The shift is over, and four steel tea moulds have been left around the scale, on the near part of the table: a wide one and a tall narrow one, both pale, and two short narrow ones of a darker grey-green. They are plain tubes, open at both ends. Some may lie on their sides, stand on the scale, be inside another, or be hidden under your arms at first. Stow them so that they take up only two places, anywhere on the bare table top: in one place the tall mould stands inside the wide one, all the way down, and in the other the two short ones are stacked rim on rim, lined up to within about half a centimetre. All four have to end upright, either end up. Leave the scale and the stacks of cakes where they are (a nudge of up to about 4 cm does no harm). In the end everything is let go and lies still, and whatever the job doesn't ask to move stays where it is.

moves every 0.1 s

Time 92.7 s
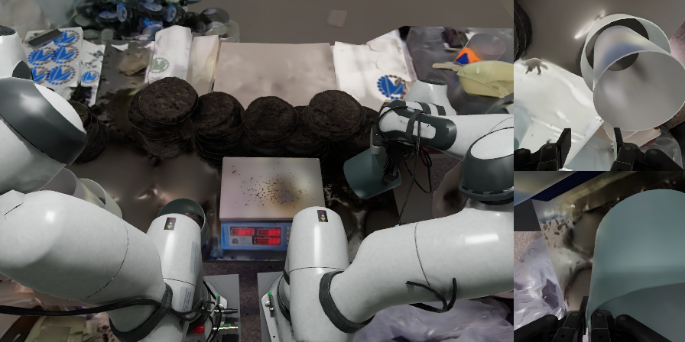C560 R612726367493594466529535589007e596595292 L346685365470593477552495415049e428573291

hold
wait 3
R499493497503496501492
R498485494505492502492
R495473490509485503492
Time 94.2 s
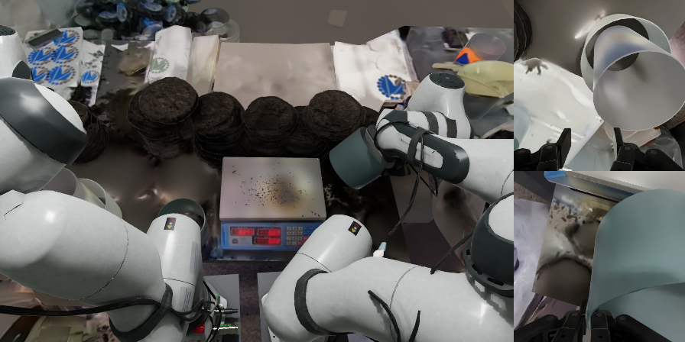C560 R603703365500600495473505596007e581581263 L346685365470593477552496415049e428573291

R454474533522468504492
R446474539523468505492
R439474542524468506492
R432474544524468506492
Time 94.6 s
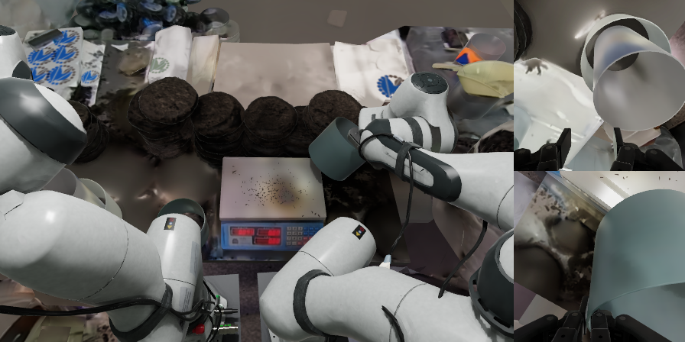C560 R587697374501599513440490580007e582584256 L346685365470593477552496415049e428573291

R427474543523468506492
R422475542522469505492
R417476542521469505492
R412478540520470504492
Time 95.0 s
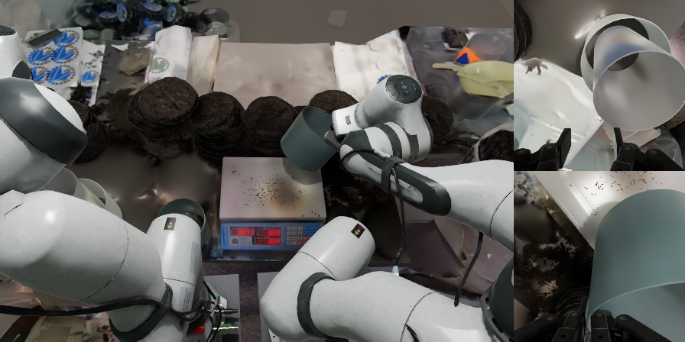C560 R566692384495595530419478554007e586588255 L346685365470593477552496415049e428573291

R409479538519470503492
R407480534518471503492
R406481531516472503492
R406483526515473502492
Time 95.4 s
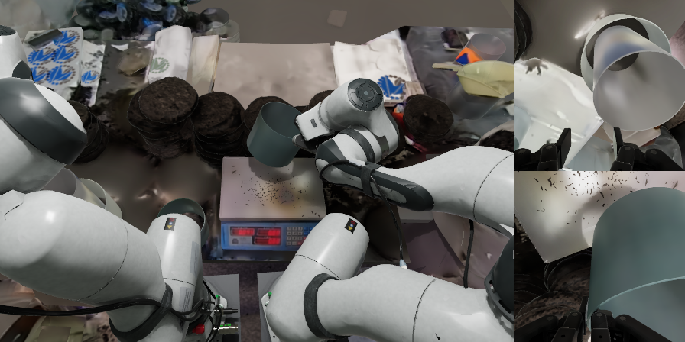C560 R540689392486590542406474523007e589588263 L346685365470593477552496415049e428573291

R406486523514474501492
R407490517513476501492
R407494513512476500492e488486561
R408498507511477499492
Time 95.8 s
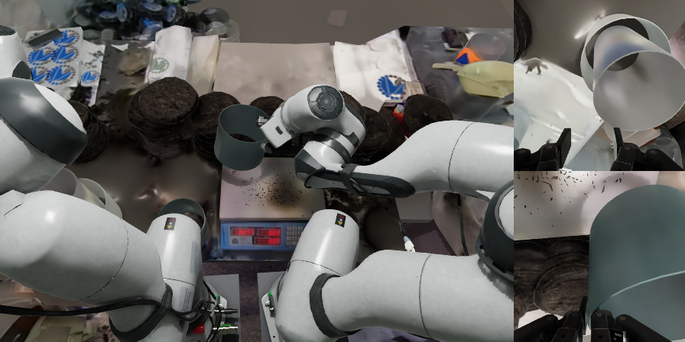C560 R511687393476584548403476493007e588585278 L346685365470593477552495415049e428573291

R410500503510477499492
R413502499510477499492
R416503496510477498492
R420508489509477498492
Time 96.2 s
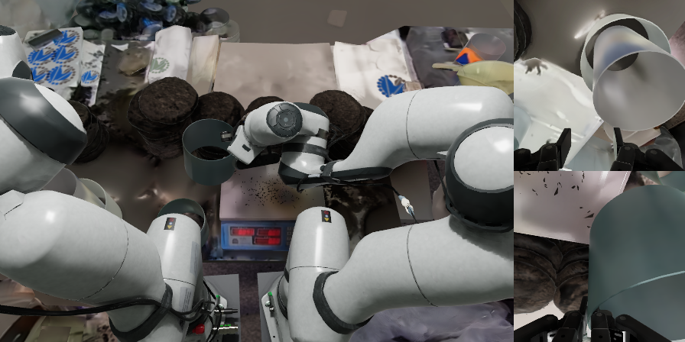C560 R485691387468582548408484465007e580581294 L346685365471593477552495415049e428573291

R422512482508477499492
R428518472507477499492
R434524464506478499492
R446529460505481500492
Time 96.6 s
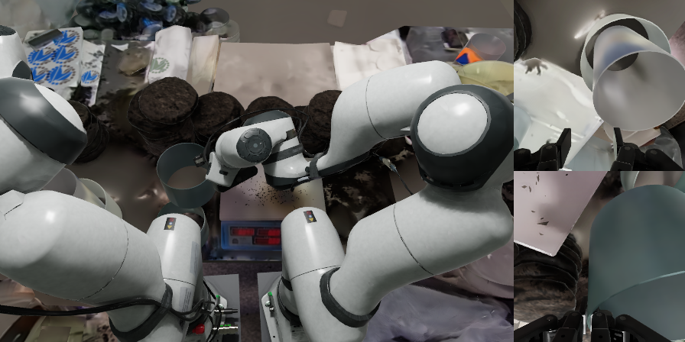C560 R466699375461581545419494441007e574582309 L346685365471593477552495415049e428573291

R455531456503483501492
R465529458501486503492
R472526461499488504492
R478519471498492505492e516533530
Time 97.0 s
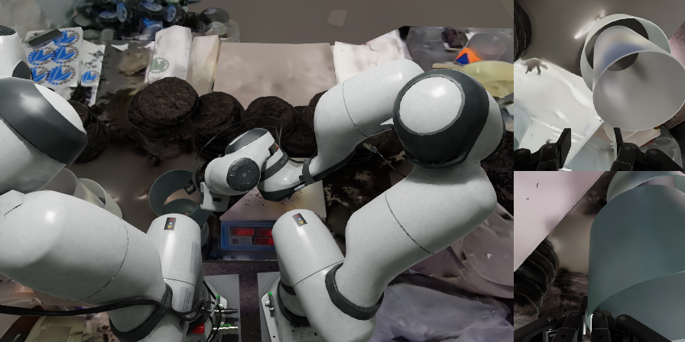C560 R459710361457581541430499428007e572586318 L346685365471593477552495415049e428573291

R482513479498495505492e514529525
R484506490498498505492
R486501497498500505492
R487498502498502505492
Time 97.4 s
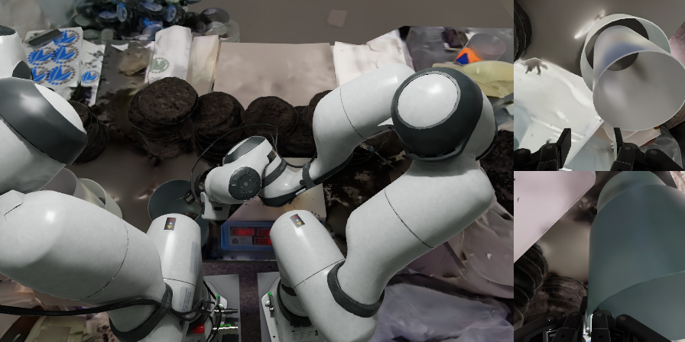C560 R457713356455581538434499425007e573588321 L346685365470593477552495415049e428573291

R488498503498502505492
R488498503498502505492
R488498503498502505492
R488497503499501504492
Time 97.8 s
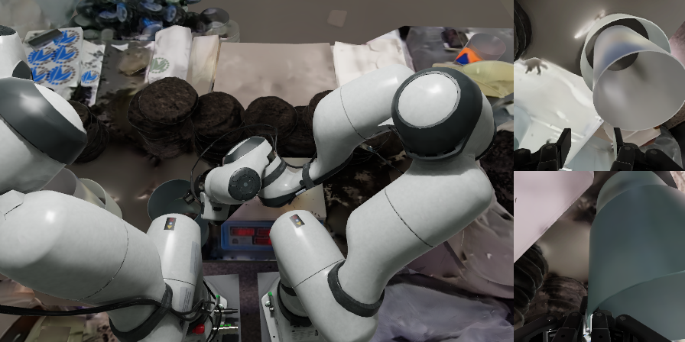C560 R457713357455581539433498426007e573589322 L346685365470593477552495415049e428573291

R489497503499501504492
R491496503499500503492
R495497502
R498498501
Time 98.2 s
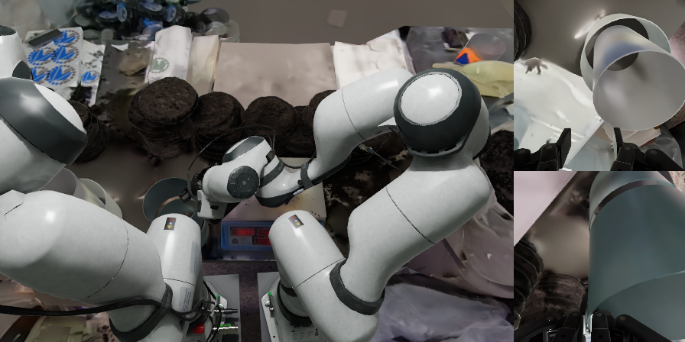C560 R454712357453579538432494427007e575593324 L346685365470593477552495415049e428573291

hold
R502500499
R502501499
R502501499
R502501499
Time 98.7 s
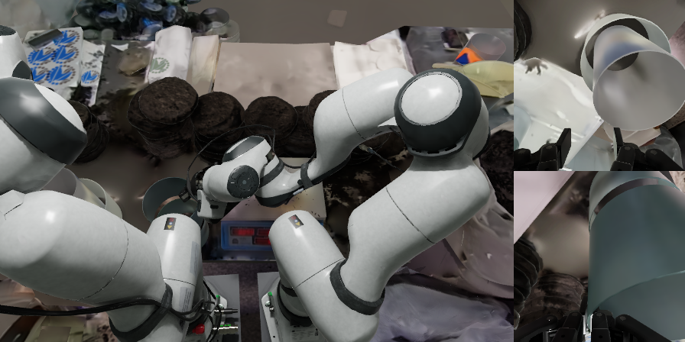C560 R454712357452579538432495427007e575593324 L346685365470593477552495415049e428573291

R502501499
R502501499
R502501499
R502501499
R502504499
R502507500
